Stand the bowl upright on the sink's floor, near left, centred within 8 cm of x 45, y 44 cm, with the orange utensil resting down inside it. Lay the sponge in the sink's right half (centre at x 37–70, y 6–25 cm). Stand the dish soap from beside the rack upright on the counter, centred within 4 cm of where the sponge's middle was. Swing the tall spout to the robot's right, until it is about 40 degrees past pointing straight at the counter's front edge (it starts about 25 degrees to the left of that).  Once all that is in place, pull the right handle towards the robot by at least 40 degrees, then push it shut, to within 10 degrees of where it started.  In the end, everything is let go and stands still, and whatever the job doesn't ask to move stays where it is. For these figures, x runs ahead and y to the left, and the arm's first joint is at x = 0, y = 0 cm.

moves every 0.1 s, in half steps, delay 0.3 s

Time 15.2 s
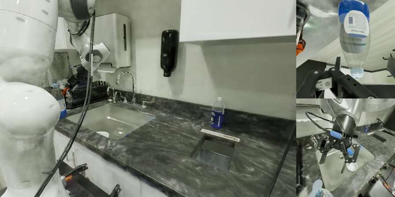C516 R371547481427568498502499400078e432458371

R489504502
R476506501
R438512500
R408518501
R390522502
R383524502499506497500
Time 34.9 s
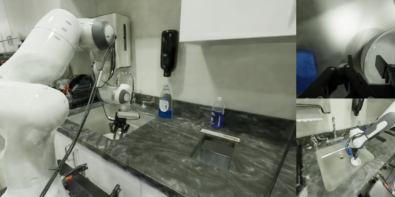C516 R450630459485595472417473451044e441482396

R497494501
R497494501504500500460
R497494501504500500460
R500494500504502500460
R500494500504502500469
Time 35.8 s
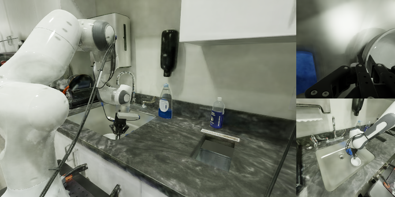C516 R450630459485595473417473451009e441482396

R499496497504502500494
R499496497
R499496497
R499496497
R499496497
R497484497
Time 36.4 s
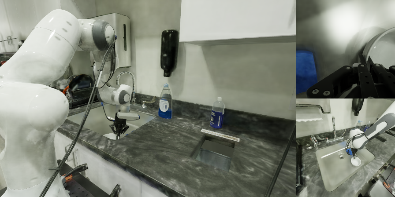C516 R450630459485595473417473451007e441482396

R497472497
R489448500
R481426504
R444426517497506501494
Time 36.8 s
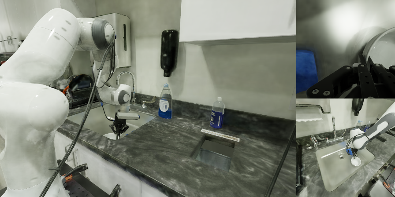C516 R450630459486596475417475450007e441481395

R408434527495510502494
R370452542495514502494
R348468555493518502494
R344480575493516502494
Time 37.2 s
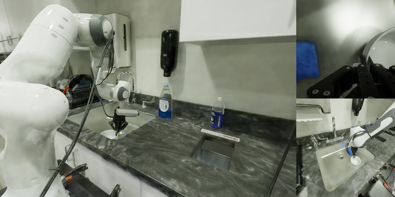C516 R448624462486596477417476450007e439478393

R351488592493512502494
R367498611493510502494
R380508623491508501494
R405522613491506501494
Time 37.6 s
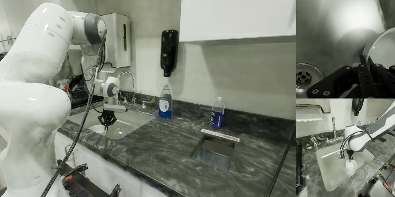C516 R424619472484597479414476455007e431479395

R425534600491506501494
R457552567491504501494
R480562541491504501494
R494560521491504501494
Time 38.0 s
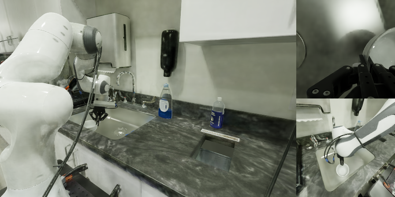C516 R409618485484597480414476456007e426485401

R499550513492504499494
R500530511492502499494
R500514511494502498494
R500502511494502498494
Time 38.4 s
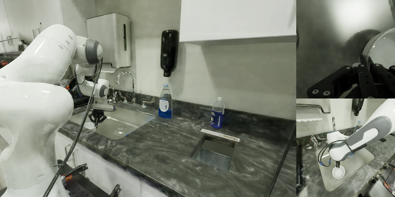C516 R405628491482596478414474457007e424495406

R500498506494502498494
R500498504494502498494
R499498502494502498494
R499500502493502497494
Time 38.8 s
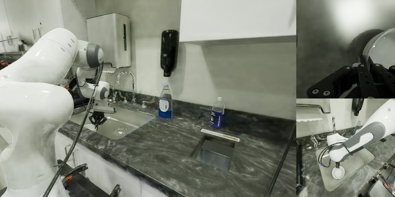C516 R405630491482596478414474457007e425498408

R499500502493502497494
R499500502493502497530
R500500500493502497530
R500500500493502497528
R500502500494502498519
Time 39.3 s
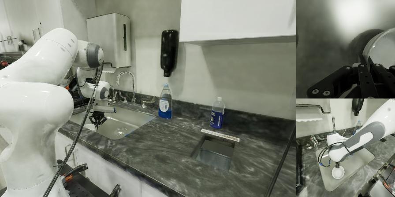C516 R405629492482596479413474457008e425498408

R499506497494500498510
R499506497
R499506497
R499506497
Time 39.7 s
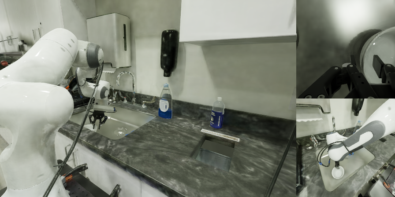C516 R405629492482596478413474457036e425498408

R499506497
R499506497
R500506500
R500506500
R502504501
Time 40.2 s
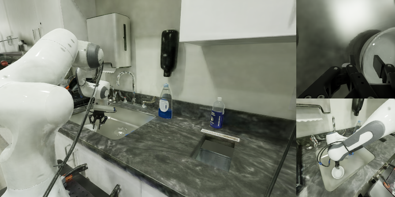C516 R405629492482596477413473458036e424498408

R507488503
R510472506
R513432516
R517394524
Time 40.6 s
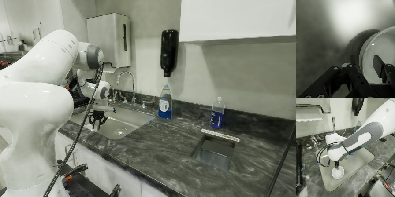C516 R404629492482595476413473458036e424499408

R495358535511490498500
R471334540522480498500
R442328540532470500500
R421332534537462499500
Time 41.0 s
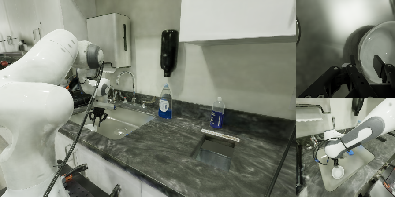C516 R404620497482596477414473458036e424496407

R410340527539456500500
R410350527541456499500
R412354528545454500500
R414358529547452501500
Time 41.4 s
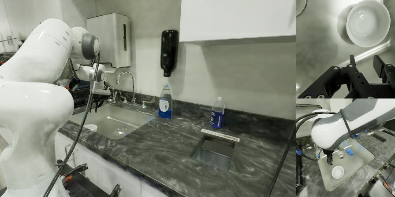C516 R395598505483598489419480444036e421488403

R412358528547454512500
R411358526547456522500
R403360523548458538500
R400362519548458548500
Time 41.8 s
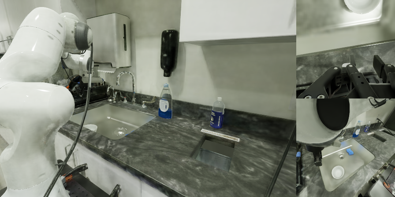C516 R379575513482598506433492426036e418479396

R411382515546458552500
R421400510544460551500
R437442508533472536500
R448476508524482522500
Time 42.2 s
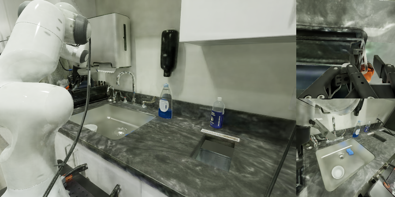C516 R362553519461589522451500413036e419474392

R457510507515492510500
R460530508510496506500
R474528507509498504500
R485520505507498503500
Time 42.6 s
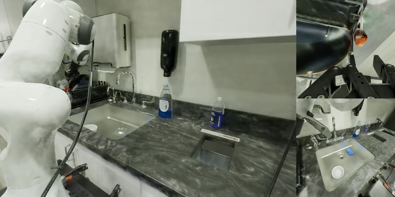C516 R353543521442577527463504407036e423473391

R494508504507498503500
R497500503507498503500
R497496503507500503500
R497496503507500503500
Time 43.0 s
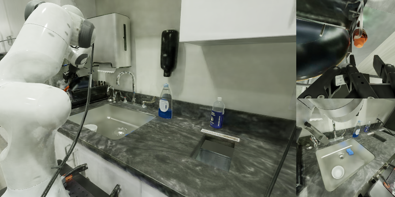C516 R349547522441576527464505407036e423475393

R497496503507500503500
R497496503506500502500
R497498501506500502500
R497498501506500502500
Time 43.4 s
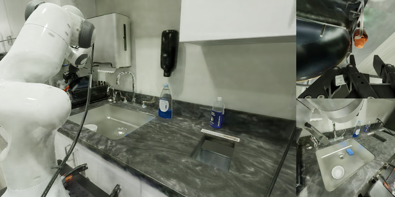C516 R349547522441576527464505407036e423475393

R497498501506500502500
R497498501506500502500
R497498501506500502500
R497498501506498502500
hold
R500502496
R500504496
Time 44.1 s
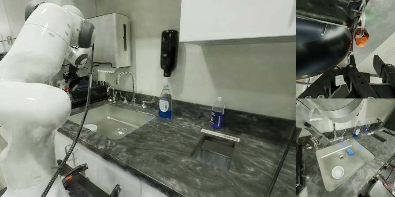C516 R349546522440575528464506407036e423475393

R500504496
R497514497
R494524500
R488538504
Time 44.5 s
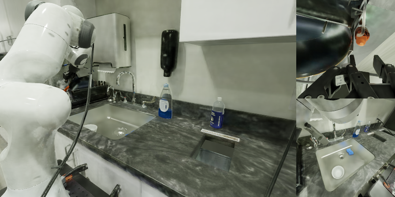C516 R349547523440575529464507407036e423475394

R484548507
R479552509
R476552512
R478546513
R482540514
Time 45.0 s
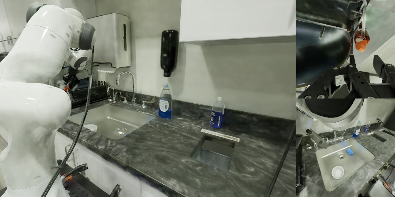C516 R347551523439574529464507407036e423477395

R490524515
R497514514
R501504513
R504502512
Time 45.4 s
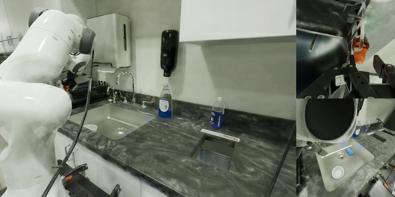C516 R344558523439574528464506407036e422480397

R503502510
R503502510
R503504510502500494464
R503504510502500494464
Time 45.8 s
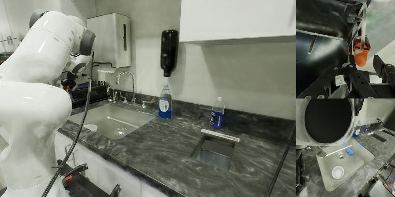C516 R343559523438574528464506407036e422481398

R503504510502500494467
R503504508502500494476
R503504508502500494479
R502504507501500496479
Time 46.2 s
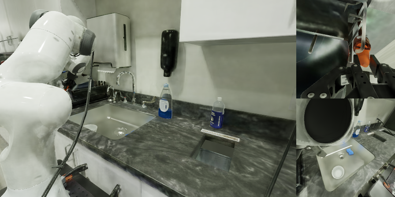C516 R343558524438574528464506407023e421481398

R502504505501500496479
R502504505
R502504505
R502504505
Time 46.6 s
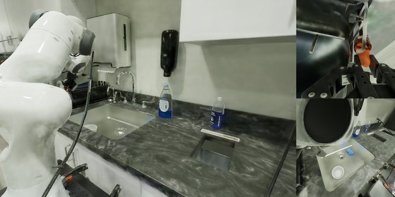C516 R343558524439574529464507407021e421481398

R502504505
R511492504
R521480502
R539458500
R555434496
R578410492
R594390489
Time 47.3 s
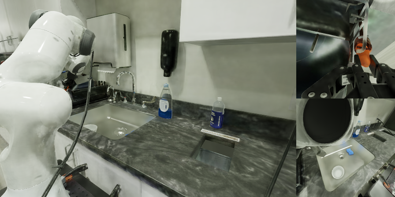C516 R344558524439574529465507407021e421480398

R604418474
R600458451
R605524429
R608576404
